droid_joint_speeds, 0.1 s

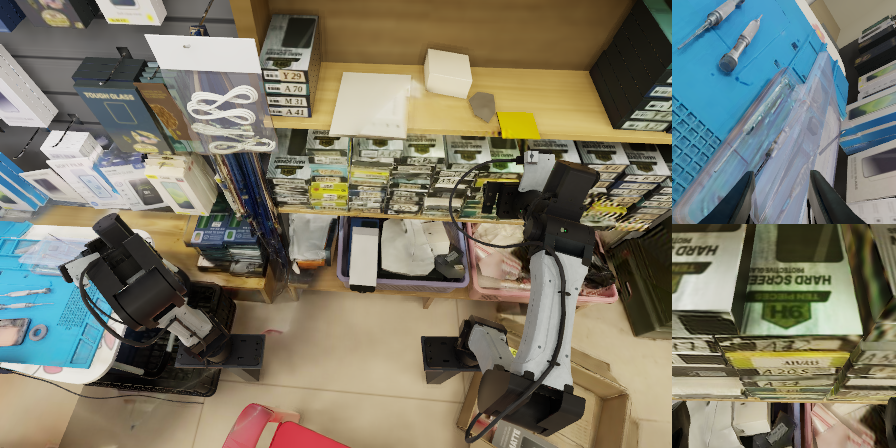R joints -19 52 65 -48 -14 -11, 276 -350 256, 82 -3 -57, -2 -100 1, 98. L joints 46 87 30 29 -40 -71, 181 641 73, 1 94 -35, 61 27 74, 27. Camera -187 3 874, 52 2 -86, 1 -100 -1

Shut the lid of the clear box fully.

[0.00, 0.00, 0.00, 0.00, 0.00, 0.00, 0.00, 0.03, -0.01, -0.02, 0.02, 0.05, -0.02, 0.74]
